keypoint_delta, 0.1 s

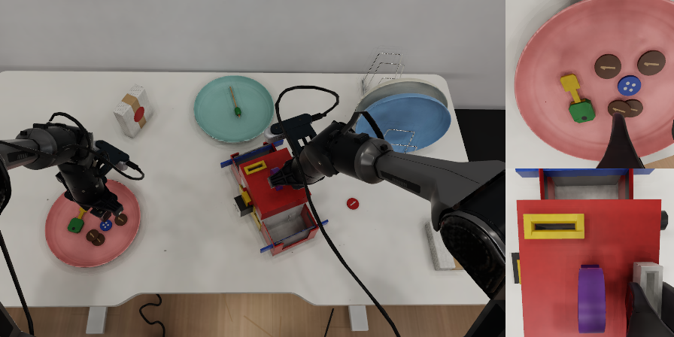R 103 713 339, -9 97 24, 92 -1 38, 15. L -300 776 288, -8 99 -15, 87 -1 -50, 40. Camera 854, 2 90 44, 100 -2 0

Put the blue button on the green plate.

R495499497510499502483500490 L497527495505500497497500502
